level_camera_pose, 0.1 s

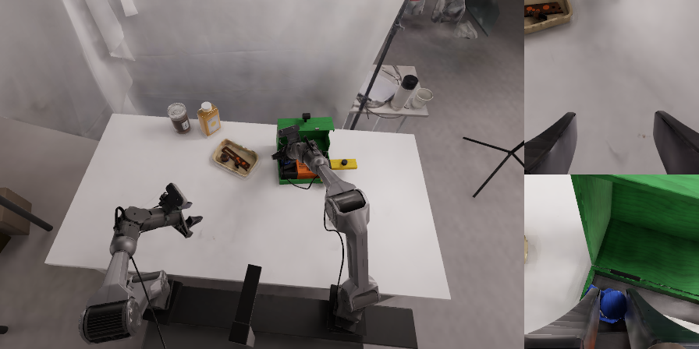R 108 961 678, -18 81 55, 95 -1 32, 19. L -218 888 384, 56 71 43, 61 0 -79, 55. Camera 1059, 0 86 51, 100 -1 0
R527740420482581555595499532019 L445722346556571543561500421055

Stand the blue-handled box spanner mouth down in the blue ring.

R527742420482582555595499532000
